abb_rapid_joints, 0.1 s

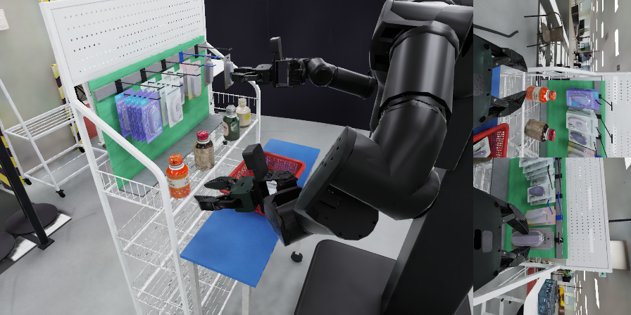R joints 5 -22 13 -118 -25 21 -17, 572 -194 237, 99 11 -10, 11 -99 -2, 37. L joints -2 72 -68 -110 50 -34 47, 416 315 86, 96 0 -29, 0 -100 0, 54. Camera 50 872 618, 36 -76 -54, -91 -42 0
T_ROB_R: MoveAbsJ [5.1,-22.4,13.0,-118.4,-24.6,21.4,-17.4], vmax, fine, tool0;
T_ROB_R: g_MoveTo 37.3;
T_ROB_L: MoveAbsJ [-2.0,71.8,-67.9,-110.3,50.3,-34.0,46.9], vmax, fine, tool0;
T_ROB_L: g_MoveTo 53.8;

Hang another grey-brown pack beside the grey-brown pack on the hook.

T_ROB_R: MoveAbsJ [4.5,-22.1,13.2,-117.4,-24.5,21.1,-17.2], vmax, fine, tool0;
T_ROB_R: g_MoveTo 22.9;
T_ROB_L: g_MoveTo 54.7;
